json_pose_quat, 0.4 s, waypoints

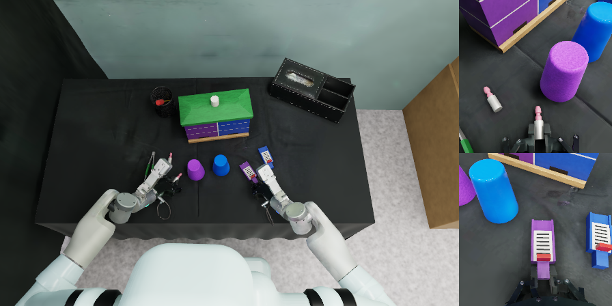R 393 -134 16, 63 43 -65, 56 -83 0, 16. L 402 164 15, 55 -45 -70, -64 -77 0, 12. Camera 46 -43 1177, 37 0 -93, 0 -100 -1
{"right": {"position": [0.393, -0.134, 0.016], "rotation": [0.124, -0.867, -0.265, -0.402], "gripper": 0.016}, "left": {"position": [0.402, 0.164, 0.015], "rotation": [0.131, 0.868, -0.314, 0.362], "gripper": 0.012}}

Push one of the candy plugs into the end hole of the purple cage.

{"right": {"position": [0.353, -0.113, 0.069], "rotation": [0.148, -0.849, -0.337, -0.380], "gripper": 0.000}, "left": {"position": [0.386, 0.157, 0.048], "rotation": [0.164, 0.830, -0.417, 0.332], "gripper": 0.000}}
